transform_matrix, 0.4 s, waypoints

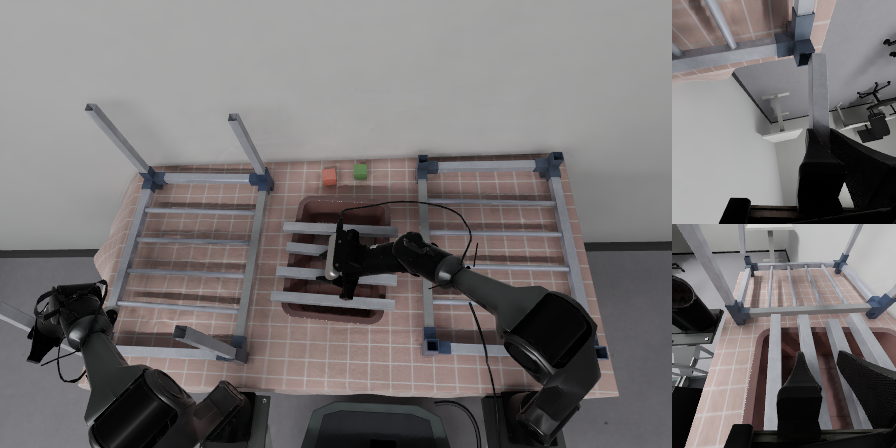R 277 100 142, 10 81 -58, 99 -11 2, 44. L 140 631 209, -8 74 -67, -97 9 22, 20. Camera 5 -2 941, 42 9 -90, 0 -100 -9
right matrix: 0.050 0.994 0.098 0.277 0.576 -0.108 0.810 0.100 0.816 0.016 -0.578 0.142; gripper: 0.044
left matrix: -0.219 -0.972 -0.080 0.140 -0.667 0.090 0.739 0.631 -0.712 0.216 -0.669 0.209; gripper: 0.020

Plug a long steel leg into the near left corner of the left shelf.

right matrix: 0.050 0.994 0.098 0.277 0.576 -0.109 0.810 0.099 0.816 0.016 -0.578 0.142
left matrix: -0.214 -0.974 -0.079 0.137 -0.674 0.089 0.734 0.632 -0.707 0.210 -0.675 0.199; gripper: 0.000
